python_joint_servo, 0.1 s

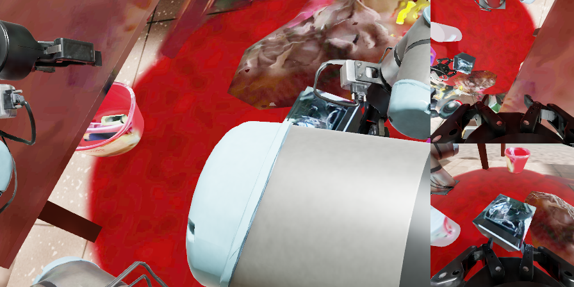R joints 80 -82 129 -126 -58 70, 425 -44 58, -7 55 -83, 99 11 0, 67. L joints 73 -127 113 -102 -82 -17, 365 316 409, 47 1 -88, -3 100 0, 88. Camera 1 -203 868, 39 44 -81, 18 -90 -40
right.servo_j([1.404, -1.426, 2.243, -2.192, -1.007, 1.230])
right.gripper.move(0.067)
left.servo_j([1.273, -2.218, 1.966, -1.782, -1.425, -0.290])
left.gripper.move(0.088)

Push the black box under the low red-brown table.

right.servo_j([1.452, -1.437, 2.278, -2.285, -0.983, 1.347])
right.gripper.move(0.066)
